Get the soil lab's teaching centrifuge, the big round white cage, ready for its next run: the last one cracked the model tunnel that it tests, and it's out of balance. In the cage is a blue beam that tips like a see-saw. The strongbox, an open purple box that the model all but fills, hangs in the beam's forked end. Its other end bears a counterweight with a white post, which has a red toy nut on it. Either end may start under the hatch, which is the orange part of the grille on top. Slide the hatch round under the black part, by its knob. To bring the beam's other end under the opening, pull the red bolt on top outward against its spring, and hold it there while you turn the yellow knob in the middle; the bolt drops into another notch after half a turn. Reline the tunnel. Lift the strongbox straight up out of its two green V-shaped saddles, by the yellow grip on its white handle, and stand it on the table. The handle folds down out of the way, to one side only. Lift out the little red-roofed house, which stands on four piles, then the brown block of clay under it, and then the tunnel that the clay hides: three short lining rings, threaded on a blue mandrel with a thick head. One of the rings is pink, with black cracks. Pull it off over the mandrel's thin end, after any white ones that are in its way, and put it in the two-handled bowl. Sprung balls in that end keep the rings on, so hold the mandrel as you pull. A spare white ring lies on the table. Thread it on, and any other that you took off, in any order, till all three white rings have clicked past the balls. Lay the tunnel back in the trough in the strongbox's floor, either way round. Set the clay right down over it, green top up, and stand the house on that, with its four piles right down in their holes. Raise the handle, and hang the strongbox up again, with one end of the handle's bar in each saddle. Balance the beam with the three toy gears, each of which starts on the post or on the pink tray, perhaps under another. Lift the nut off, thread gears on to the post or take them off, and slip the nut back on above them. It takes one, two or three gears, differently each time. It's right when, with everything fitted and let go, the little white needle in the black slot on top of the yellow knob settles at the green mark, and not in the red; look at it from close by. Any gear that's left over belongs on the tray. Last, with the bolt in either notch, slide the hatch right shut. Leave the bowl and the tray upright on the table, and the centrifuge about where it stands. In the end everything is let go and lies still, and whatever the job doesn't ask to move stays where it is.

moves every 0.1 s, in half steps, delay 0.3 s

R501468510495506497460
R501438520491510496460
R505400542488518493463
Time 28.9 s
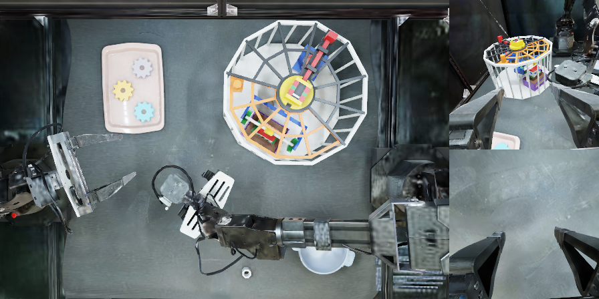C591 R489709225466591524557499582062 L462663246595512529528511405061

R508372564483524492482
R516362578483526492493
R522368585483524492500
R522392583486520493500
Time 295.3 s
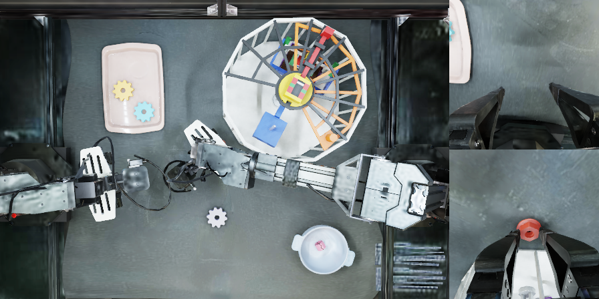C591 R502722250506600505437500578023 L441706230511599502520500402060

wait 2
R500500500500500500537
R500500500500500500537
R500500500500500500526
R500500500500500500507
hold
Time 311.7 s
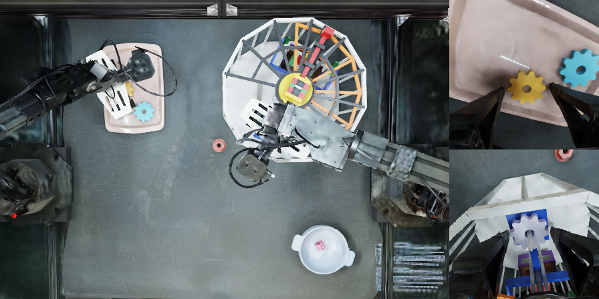C591 R531695259497600496419500558052 L440723283509600504543499410060

hold
hold
hold
hold
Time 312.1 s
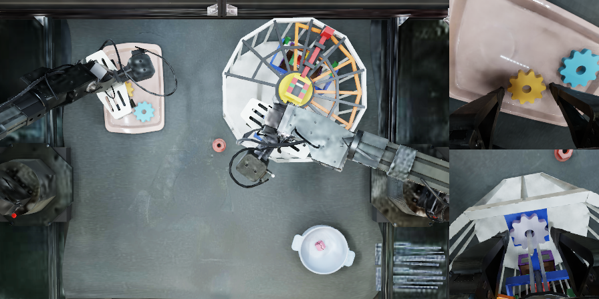C591 R531695260497600496419500558052 L440723283509600504543499410060

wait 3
L502498499500500500480
L501500502500500500480
L500500500500500500488
L500500500500500500489
L500500500500500500489
hold
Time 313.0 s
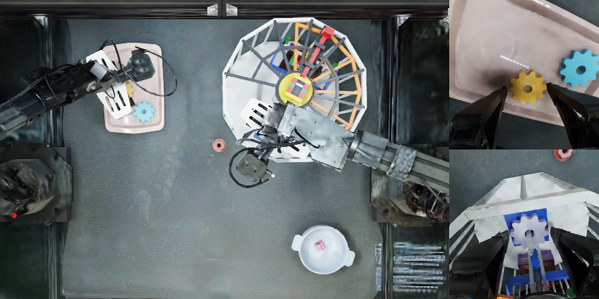C591 R531695260497600496419500558052 L440723283509600504543499410052

hold
L506474498503500497490
L513446495507502494490
L534440479507504494490
L554448463507504494490
L568456453505508495490
L554466467505506495490
L551468466503506497490
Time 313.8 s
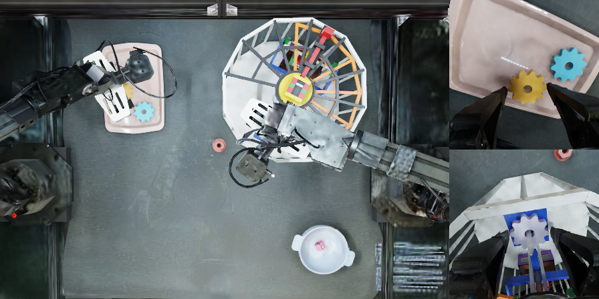C591 R531695260497600496419500558052 L443717280510599505543500410052

L553468459501504498490
L563466447501508498490
L551472458503508495490
L549480456503506497490
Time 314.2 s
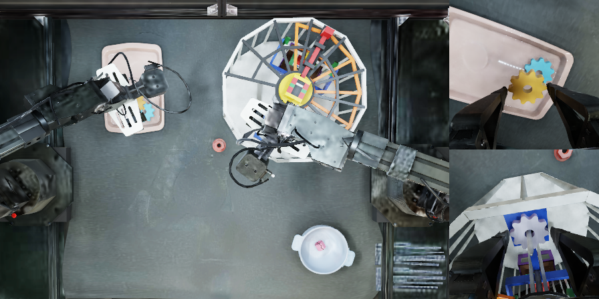C591 R531695260497600496419500558052 L451713273511599506540501408052

L549486452502504499490
L559490439500508500490
L546492453500508500490
L544498453500506500490
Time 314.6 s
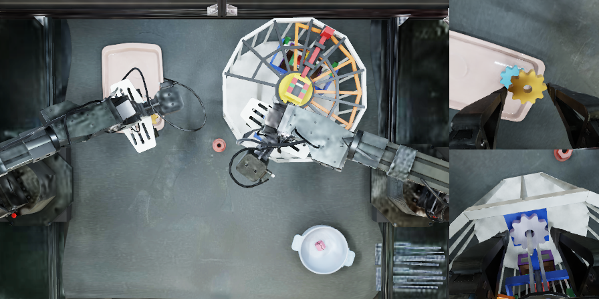C591 R531695260497600496419500558052 L459710264511599505538501407052

L547500449500506500490
L554502436499508498490
L543500450501506498490
L541506450501506498490
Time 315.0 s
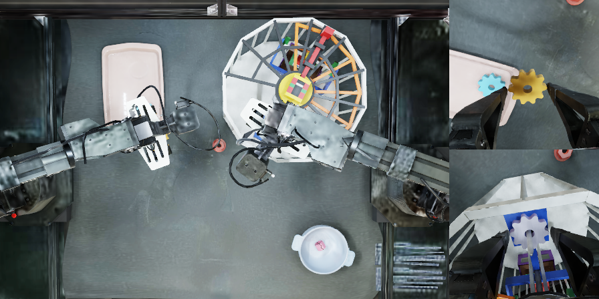C591 R531695260497600496419500558052 L466710255510599504534501406052

L546508447501506498490
L551514433499506498490
L542508448501506498490
L550504456501506498490
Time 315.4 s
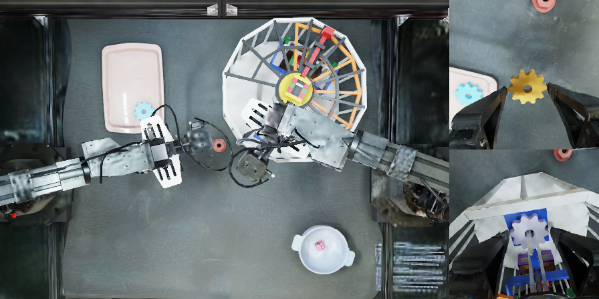C591 R531695260497600496419500558052 L472712246510599504531500405052

L561502457501506498490
L570504451499508498490
L552500460499508498490
L549504473
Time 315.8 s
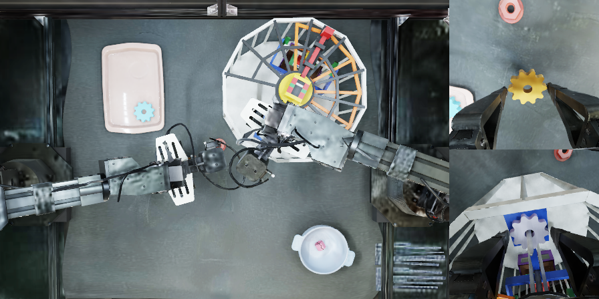C591 R531695260497600496419500558052 L479715237510599503529500404052

L550508485501502496490
L550508485501504496490
L544506485
L534500487
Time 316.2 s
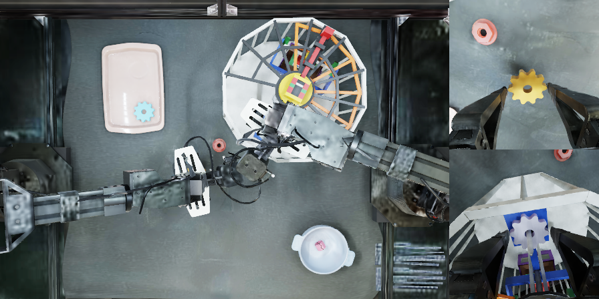C591 R531695260497600496419500558052 L488717231509600503525500403052

L519504493
L512506497499500498490
L507508496
L507506496500502500490
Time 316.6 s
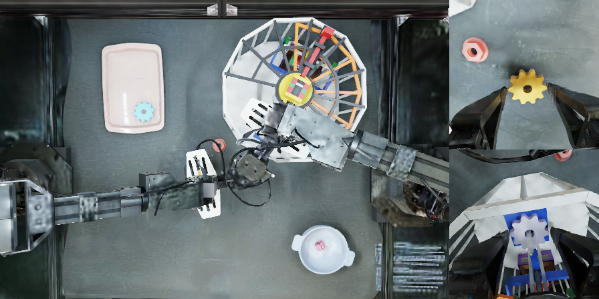C591 R531695260497600496419500558052 L493720229509600503523500403052

L505508495
L503508497
L505504497
L503500497
